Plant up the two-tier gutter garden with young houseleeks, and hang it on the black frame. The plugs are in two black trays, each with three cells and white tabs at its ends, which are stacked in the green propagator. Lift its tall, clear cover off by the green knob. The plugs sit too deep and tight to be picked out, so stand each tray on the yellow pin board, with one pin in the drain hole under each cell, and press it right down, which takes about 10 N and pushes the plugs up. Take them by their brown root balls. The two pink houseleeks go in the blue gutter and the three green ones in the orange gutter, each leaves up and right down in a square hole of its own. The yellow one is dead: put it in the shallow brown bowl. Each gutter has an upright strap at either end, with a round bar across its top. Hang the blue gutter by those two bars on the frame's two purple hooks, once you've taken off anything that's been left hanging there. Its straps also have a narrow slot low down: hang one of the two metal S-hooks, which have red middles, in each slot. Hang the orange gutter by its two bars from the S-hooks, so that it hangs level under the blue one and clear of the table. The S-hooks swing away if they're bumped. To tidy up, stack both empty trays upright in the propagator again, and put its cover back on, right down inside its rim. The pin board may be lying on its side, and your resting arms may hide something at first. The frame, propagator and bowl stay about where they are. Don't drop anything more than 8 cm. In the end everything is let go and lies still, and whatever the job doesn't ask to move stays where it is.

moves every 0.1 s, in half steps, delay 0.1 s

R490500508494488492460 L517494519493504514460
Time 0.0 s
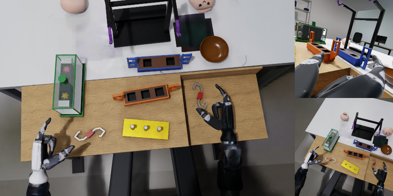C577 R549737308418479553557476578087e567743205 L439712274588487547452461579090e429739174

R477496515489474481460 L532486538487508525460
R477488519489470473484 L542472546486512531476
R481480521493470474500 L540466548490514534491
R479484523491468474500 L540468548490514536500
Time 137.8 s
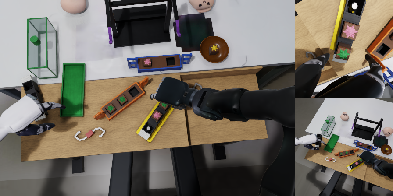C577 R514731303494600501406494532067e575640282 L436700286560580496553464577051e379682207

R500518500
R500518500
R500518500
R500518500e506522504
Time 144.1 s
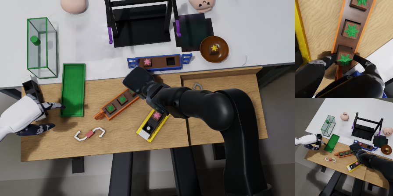C577 R487743316495600502419495559026e542652283 L436700286560580496553464577052e379682207

hold
hold
hold
R500500500502500500526 L528508505498502504516
R500500500500500500526 L556518509496504506516
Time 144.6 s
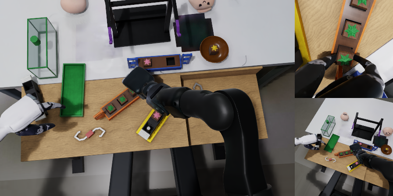C577 R487743317495600502419494559027e542652283 L437701286560580496553465577055e379682208

R500500500500500500517 L578520510496510506509
R500500498500500500505 L554508507498508502500e518538535
R502490498 L556504509498508500500e520540537
R504478498 L566514511496506502500
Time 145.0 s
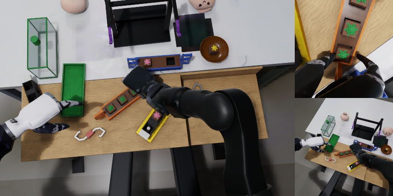C577 R487743317495600502419494559042e542651283 L447704287557582491556470577064e382687214

R504470500 L578520508494510504500
R506462504 L582514510496512504500
R508458500 L581510514496510504500
R510456500498504502500 L582510512496510504500
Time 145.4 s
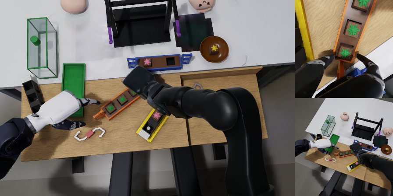C577 R488739315495600502419495558042e543647282 L459709289553584484560476576064e387693223

R526460497496508506500 L582510512498510504500
R544462492496508508500 L582512512496510504500
R553466490496510508500 L582512510496512504500
R561464487494512510500e556460497 L582512512496512504500
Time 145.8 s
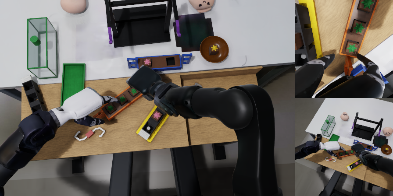C577 R493733313492600499420494560042e549641282 L473713291548585478565482574064e394697234

R567462485493514512500 L581512514496510504500
R571460483493514512500 L581512514496508504500
R571458483493514514500 L582512512494510504500
R575460484491514514500 L582514510494510506500
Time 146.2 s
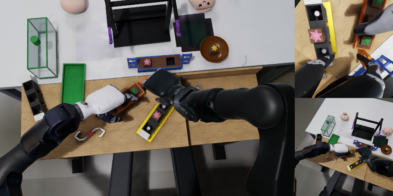C577 R503728309486599496424492565042e559635281 L485717293544586473569487572064e402700244

R575460486491514512500 L582514512496510506500e572518551
R575460488493514512500 L572510507496508504500e564518541
R573462489495514514500 L562510503496508500500
R575464490493516514500e610492467 L552512502496506502500
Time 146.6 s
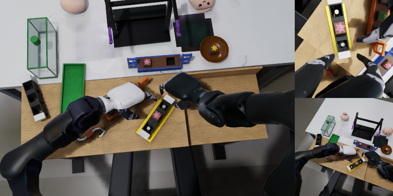C577 R517721303477597490430491571042e576630278 L499721296539586467573493568064e415703253

R578470494491516514500e616502461 L536524500
R588478500491518516500 L526530495
R592484502491518514500 L516536493
R588488508491518514500 L508526494
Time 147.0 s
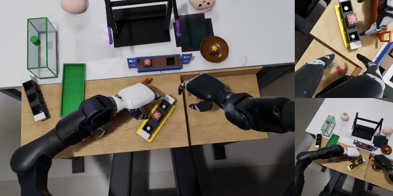C577 R531716302468594487437489577042e594629271 L505725296537586466574495567064e420705256

R585490516491516514500e601530449 L504512496
R589496522491518514500e597538447
R569502515494516510500
R569508513492516508500
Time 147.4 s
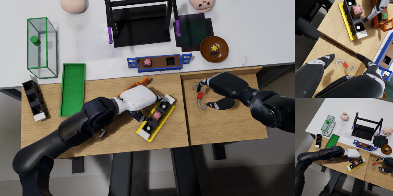C577 R545714303459590484444489582042e610633263 L506728295537586465574495567064e421706255

R567502513491512512500
R575500520493514512500e554530459
R559502515494514508500e544528466 Le508512496
R554506509494512506500 Le508512496
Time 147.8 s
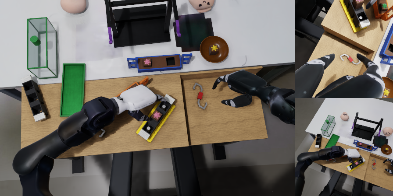C577 R555713306452586483449489585042e617637258 L506728295537586466574495567064e421707255

R548508506494510506500 L502504494
R542502510496510506500 L500504496
R536500508496508506500e525522479
R528500507496506506500e525524479
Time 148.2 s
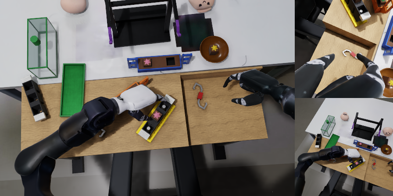C577 R563714307448583482453490588042e622640254 L506728295537586466574495567064e421708254

R530508503496508504500
R530512499494506502500
R520502501496504504500
R518500505498506504500e515518485
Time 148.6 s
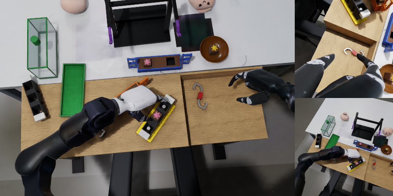C577 R567714308446582481455491589042e625643251 L506728295537586465574495567065e422708254

R518500505498506504500e517522483
R520508499496506500500 Le506510496
R516514495 Le506510498
R506504498
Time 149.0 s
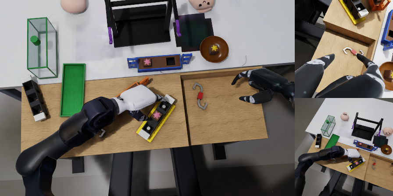C577 R569714309444581482458491590042e627645250 L506728295537586465574495567065e422709254

hold
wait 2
L502510498500504500500
L504522494500506500500
L502522496
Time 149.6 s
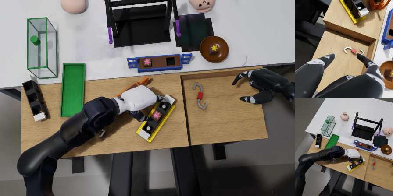C577 R569714309444581482458491590042e627645249 L507729295537586465575495566065e423710254

L502520498
L504516500
L504516498
L504516498
